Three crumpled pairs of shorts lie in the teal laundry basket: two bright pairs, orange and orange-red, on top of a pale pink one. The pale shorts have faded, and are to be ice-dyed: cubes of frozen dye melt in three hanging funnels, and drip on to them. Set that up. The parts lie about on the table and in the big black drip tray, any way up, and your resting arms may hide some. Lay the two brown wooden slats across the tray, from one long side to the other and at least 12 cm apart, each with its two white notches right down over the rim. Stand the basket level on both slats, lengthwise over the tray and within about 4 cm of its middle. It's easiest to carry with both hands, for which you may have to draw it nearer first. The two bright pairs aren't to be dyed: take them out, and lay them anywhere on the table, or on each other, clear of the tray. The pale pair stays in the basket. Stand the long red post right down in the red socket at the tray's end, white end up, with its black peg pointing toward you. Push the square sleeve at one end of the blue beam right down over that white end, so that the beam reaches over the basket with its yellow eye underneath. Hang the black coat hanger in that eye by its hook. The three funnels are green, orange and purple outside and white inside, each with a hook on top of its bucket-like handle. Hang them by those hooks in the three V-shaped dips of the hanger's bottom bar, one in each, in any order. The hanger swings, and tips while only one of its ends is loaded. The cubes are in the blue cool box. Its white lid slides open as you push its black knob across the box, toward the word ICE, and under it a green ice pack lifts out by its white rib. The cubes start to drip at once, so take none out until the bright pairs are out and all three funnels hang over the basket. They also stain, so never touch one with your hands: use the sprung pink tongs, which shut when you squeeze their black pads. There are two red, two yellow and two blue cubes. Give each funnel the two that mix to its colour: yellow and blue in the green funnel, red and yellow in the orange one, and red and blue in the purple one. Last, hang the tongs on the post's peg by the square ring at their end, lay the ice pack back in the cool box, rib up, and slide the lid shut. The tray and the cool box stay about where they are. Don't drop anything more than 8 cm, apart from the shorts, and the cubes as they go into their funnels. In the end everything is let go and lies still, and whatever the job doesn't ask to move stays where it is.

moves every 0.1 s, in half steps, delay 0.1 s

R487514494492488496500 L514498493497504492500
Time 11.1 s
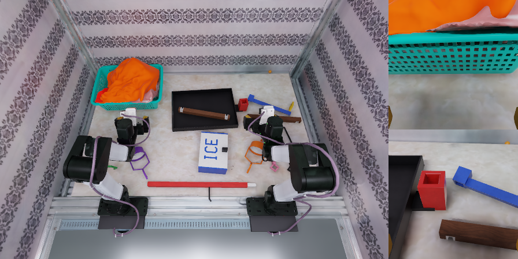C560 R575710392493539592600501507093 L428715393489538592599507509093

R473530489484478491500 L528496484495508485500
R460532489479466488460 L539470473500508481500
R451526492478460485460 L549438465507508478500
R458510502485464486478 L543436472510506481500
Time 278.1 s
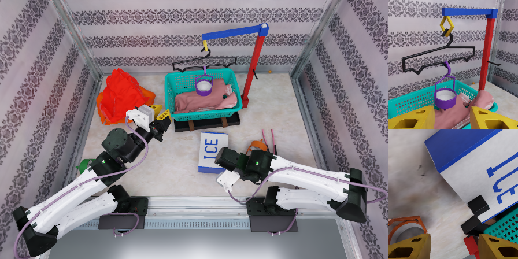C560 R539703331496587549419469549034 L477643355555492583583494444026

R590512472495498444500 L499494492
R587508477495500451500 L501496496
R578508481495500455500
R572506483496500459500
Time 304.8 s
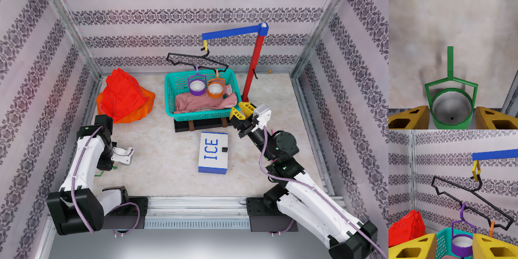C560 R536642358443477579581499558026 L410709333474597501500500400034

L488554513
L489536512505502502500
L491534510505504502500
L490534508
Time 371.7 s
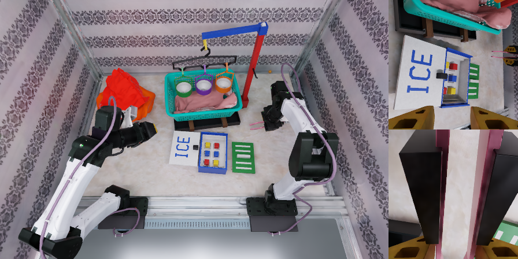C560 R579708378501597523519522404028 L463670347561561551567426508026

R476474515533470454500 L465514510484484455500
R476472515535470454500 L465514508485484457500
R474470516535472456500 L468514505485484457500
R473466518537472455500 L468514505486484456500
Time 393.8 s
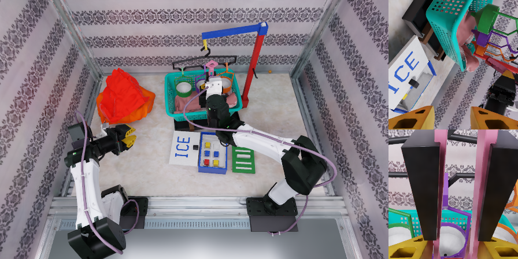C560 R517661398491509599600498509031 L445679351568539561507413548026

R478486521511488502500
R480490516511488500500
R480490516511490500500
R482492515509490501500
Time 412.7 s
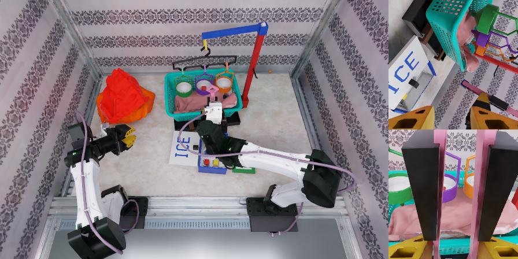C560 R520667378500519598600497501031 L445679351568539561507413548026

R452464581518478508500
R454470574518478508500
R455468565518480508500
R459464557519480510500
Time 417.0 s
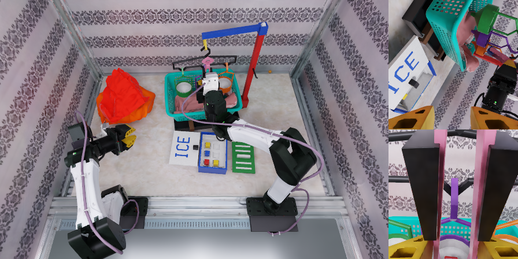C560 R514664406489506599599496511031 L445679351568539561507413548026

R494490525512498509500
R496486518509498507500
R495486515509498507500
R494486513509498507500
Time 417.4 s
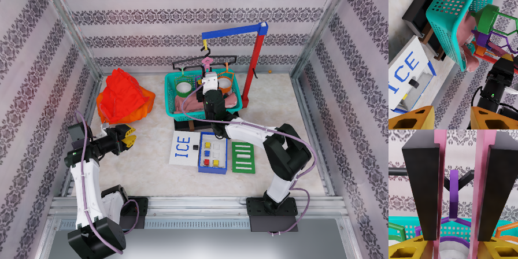C560 R514667409489506599599497511031 L445679351568539561507413548026

R495490515508498506500
R496496514506498506500
R496498514506498504500
R496492512506498506500
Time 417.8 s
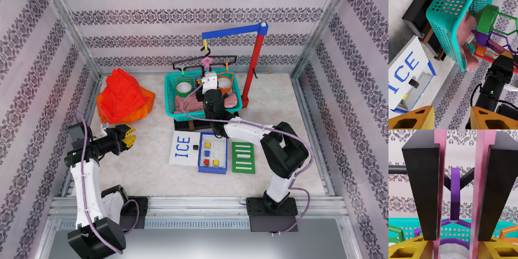C560 R514668411489505599599497511031 L445679351568539561507413548026

R496488508506498506500
R498484505508498506500
R497482503508498506500
R497482503506498506500
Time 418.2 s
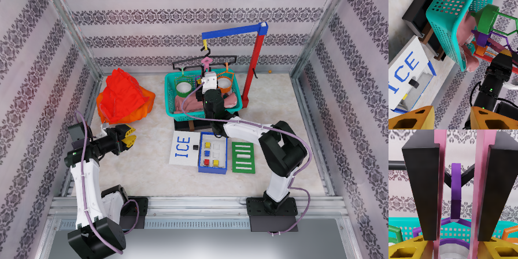C560 R513668412489504599599498511031 L445679351568539561507413548026

R497486503506498504500
R499488503506500504500
R499492503
R500496500
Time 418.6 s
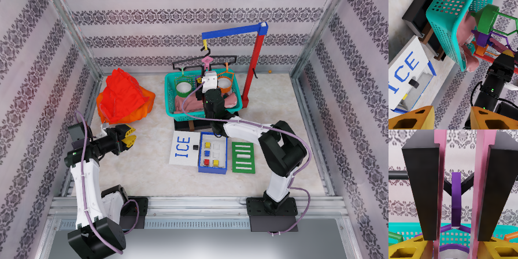C560 R513667412488502599599499512031 L445679351568539561507413548026

hold
hold
hold
hold
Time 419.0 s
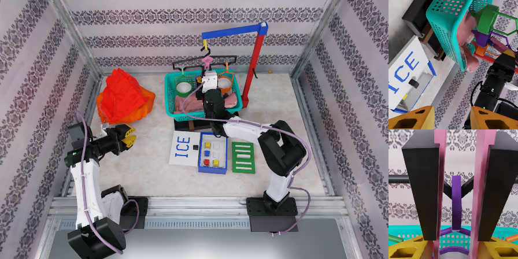C560 R513667412488501599599500512031 L445679351568539561507413548026

hold
R500500500497500499510
R500500500497500499510
R500500500497500499506
hold
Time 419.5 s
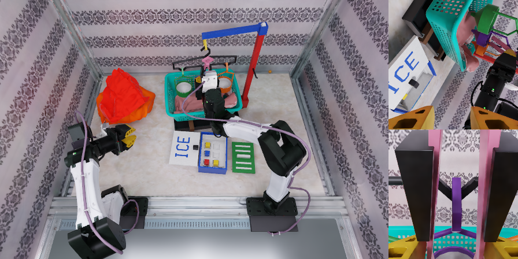C560 R513666412488501599599500512041 L445679351568539561507413548026

R507500485494502496500
R515496469491506493500
R508484451490500491500
R507468436493496492500
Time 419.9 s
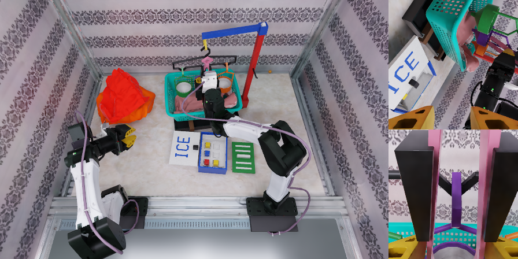C560 R513667411489504599599498511041 L445679351568539561507413548026

R496468417494480489500
R489482410491470486500
R491518416484460480500
R488540426482452479500
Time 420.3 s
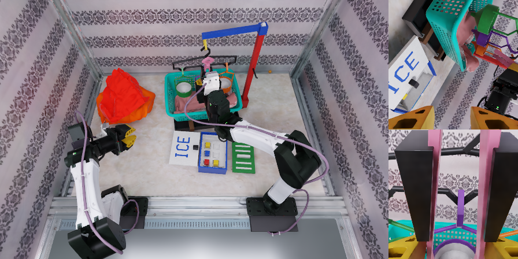C560 R513659400479504598598496522041 L445679351568539561507413548026

R490564431477448476500
R491574433475446477500
R500568430476446479500
R502560421477444483500
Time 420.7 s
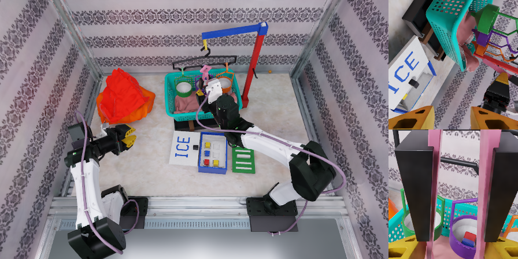C560 R512666393457516589589491544041 L445679351568539561507413548026

R503546414479442488500
R504536409482442492500
R503538412485442493500
R500542415485442493500
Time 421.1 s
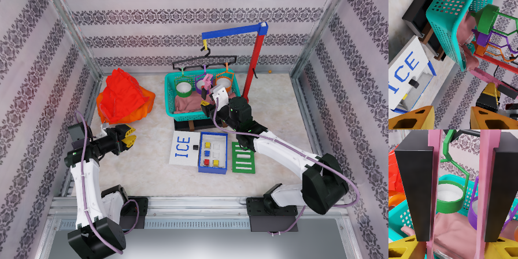C560 R514668385440523577577491563041 L445679351568539561507413548026

R494556424484444491500
R491566427483444489500
R488568424483444489500
R488564419483444489500
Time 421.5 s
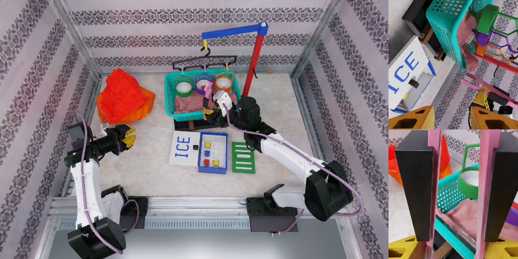C560 R515674377423530557558493581041 L445679351568539561507413548026

R489554410484444491500
R492550405485444493500
R493542396487444494500
R495536391490442495500
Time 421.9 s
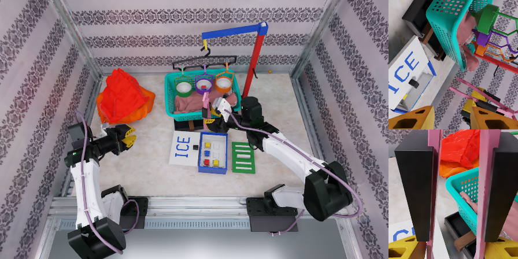C560 R513678368413534536537495593041 L445679351568539561507413548026

R499548401490452497500
R502558416491462499500
R505564430491472499500
R506554445492478501500
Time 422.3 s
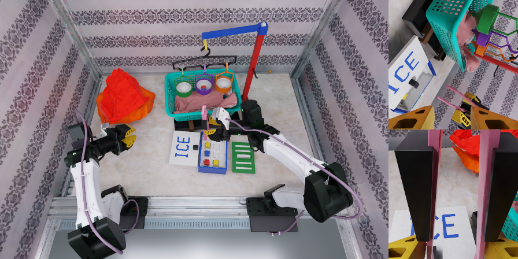C560 R512684358409536519519497598041 L445679351568539561507413548026

R503542461494484502500
R503536471496488501500
R501534478496492501500
R502538480496494501500
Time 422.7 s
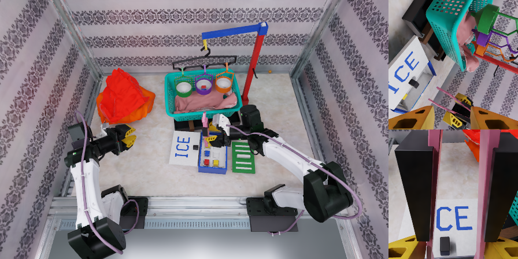C560 R512687356408536515515497599041 L445679351568539561507413548026

R502540482494494502500
R502540482494494500500
R500538483494494502500
R502530482494494502500
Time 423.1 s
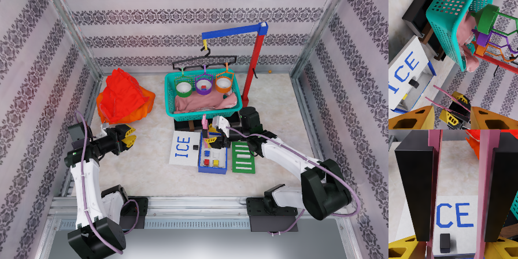C560 R512690356408536515514496599041 L445679351568539561507413548026

R502526482494494502500
R502520482494494500500
R504520482494494500500
R503522480492494501500
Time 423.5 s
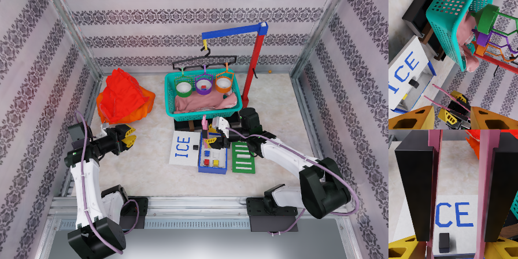C560 R512691356408535515514496599041 L445679351568539561507413548026

R503522480492496501500
R502520482494496500500
R500512489
R499502496
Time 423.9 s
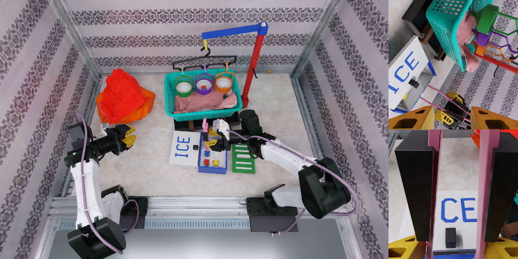C560 R513694354407536512513498599041 L445679351568539561507413548026

hold
hold
hold
R500512500
R501522502
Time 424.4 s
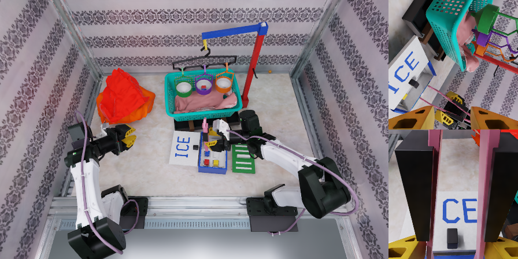C560 R513694353407535512512498599041 L445679351568539561507413548026

R501532502
R501534502
R501530504
R500528506
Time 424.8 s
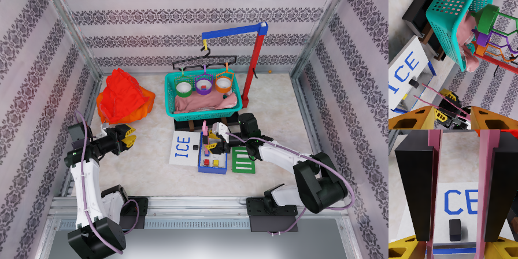C560 R513701353408537511512501599041 L445679351568539561507413548026

R501526508
R501526508
R501526508
R501526508
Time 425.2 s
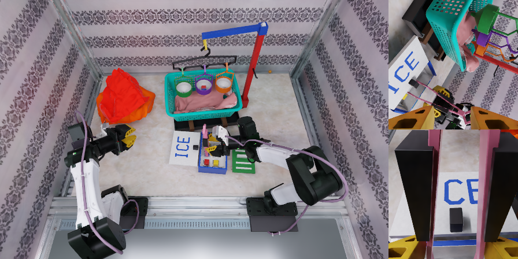C560 R513706353408537511512501599041 L445679351568539561507413548026

R501524508
R501518508507500502500
R501514508507500502500
R500504506507500502500
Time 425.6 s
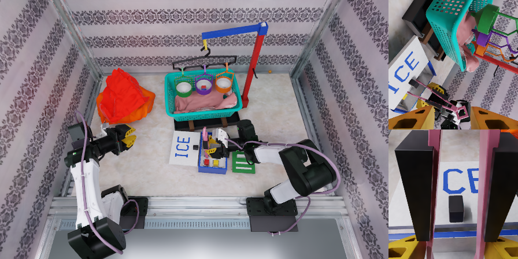C560 R513711353408537511512501599041 L445679351568539561507413548026

R500506506
R500510506
R502516506
R501518504
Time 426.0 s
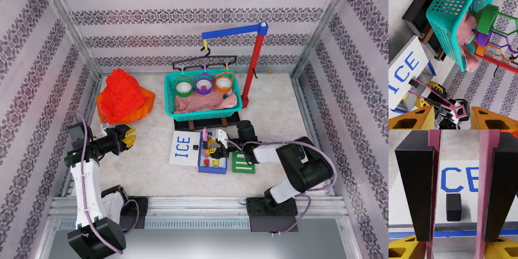C560 R513713353407536511512500599041 L445679351568539561507413548026

R501508504
R501502504
R501498504
hold
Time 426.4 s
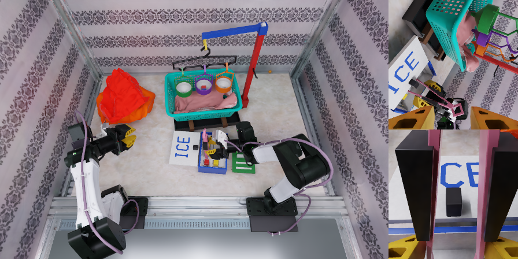C560 R513714354407536511512500599042 L445679351568539561507413548026

hold
hold
R501500502502500499487
R501500502502500499487
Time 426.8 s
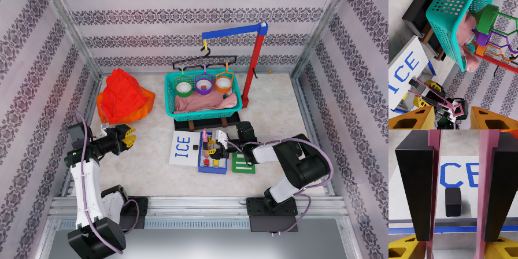C560 R513714354407536511512499599039 L445679351568539561507413548026

R501500502500500500492
hold
hold
hold
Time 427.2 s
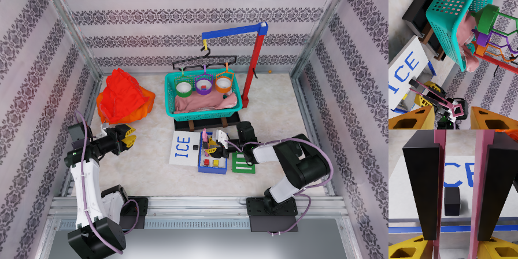C560 R513714354407536512512499599031 L445679351568539561507413548026

hold
R499494498
R499488496497500499500
R499480496
R499474496
R497460497
R496448499
R493436505
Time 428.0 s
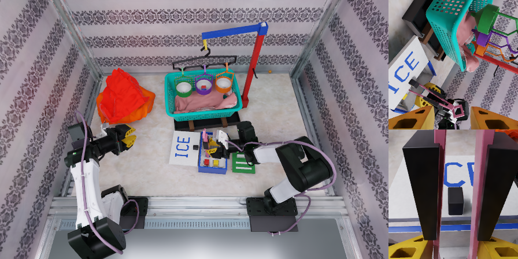C560 R514712353408537511512500599031 L445679351568539561507413548026

R493432505
R494424502500500500500
R496418499
R497414497
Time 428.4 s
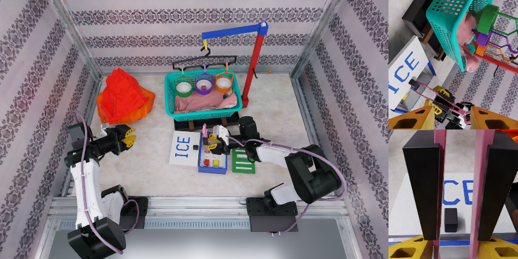C560 R513704354407535512512498599031 L445679351568539561507413548026

R496414495
R499442492
R499466490
R500484489495500498500
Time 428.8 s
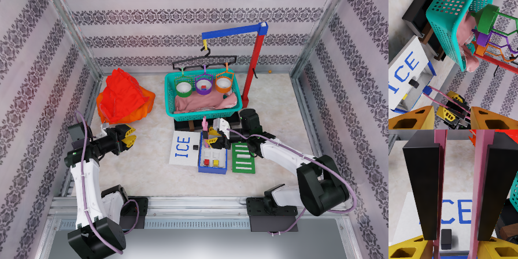C560 R513693355407535512512498599031 L445679351568539561507413548026

R499484492
R498480494
R496478495
R497478497
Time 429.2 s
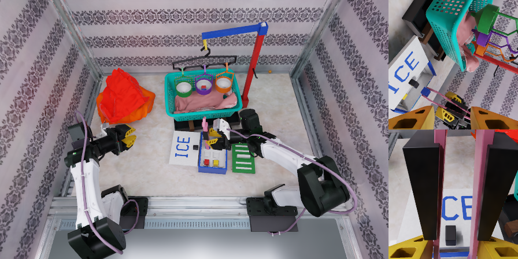C560 R513694354408536511512500599031 L445679351568539561507413548026

R496482499
R499490503
hold
hold
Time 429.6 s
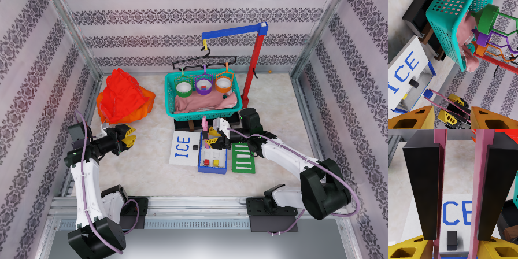C560 R513691354407536511511499599031 L445679351568539561507413548026

hold
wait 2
R502486529501516502500
R505472556504528505500
R510452581507540508500
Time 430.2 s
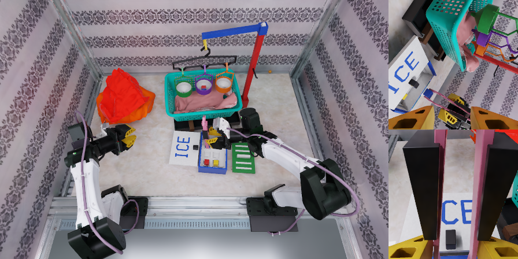C560 R513691356408537515516500599031 L445679351568539561507413548026

R514434599513548512500
R515424603516554515500
R518420604519558517500
R511418591521558518500
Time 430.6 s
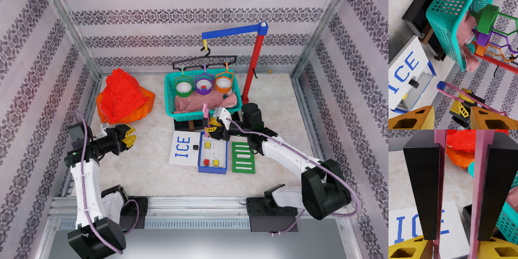C560 R514684367413533536537498593031 L445679351568539561507413548026

R504410582526556518500
R492404567528554520500
R487398560531552521500
R482398562532552525500
